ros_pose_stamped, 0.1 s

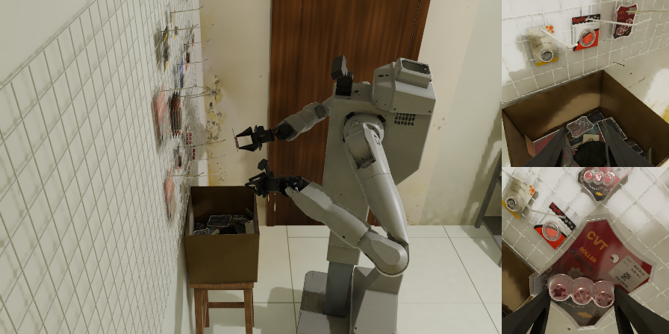R 526 22 1280, 89 46 -8, 39 -65 65, 54. L 426 275 1247, 92 -29 -28, -30 -95 -1, 32. Base. Camera 109 1746 2355, 17 -81 -56, -98 -21 0
right_pose: {position: {x: 0.5262, y: 0.0220, z: 1.2798}, orientation: {x: 0.608, y: 0.409, z: 0.676, w: 0.077}}
right_gripper: {position: 0.0536}
left_pose: {position: {x: 0.4263, y: 0.2754, z: 1.2469}, orientation: {x: 0.789, y: -0.124, z: 0.595, w: 0.088}}
left_gripper: {position: 0.0323}
base: {forward: 0.0000, left: 0.0000, turn_left: 0.000}

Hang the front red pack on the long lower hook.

right_pose: {position: {x: 0.5315, y: 0.0192, z: 1.2742}, orientation: {x: 0.607, y: 0.416, z: 0.674, w: 0.068}}
right_gripper: {position: 0.0473}
left_pose: {position: {x: 0.4262, y: 0.2755, z: 1.2469}, orientation: {x: 0.790, y: -0.125, z: 0.594, w: 0.088}}
left_gripper: {position: 0.0320}
